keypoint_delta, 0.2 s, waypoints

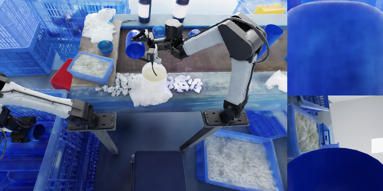R -26 497 532, -99 10 -12, -12 -98 14, 87. L -582 827 230, -3 100 0, 0 0 100, 87. Camera 665, 3 87 50, 100 -3 0

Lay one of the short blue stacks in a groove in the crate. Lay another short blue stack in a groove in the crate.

R490476502490468508511494474 L484506500480498486482498515
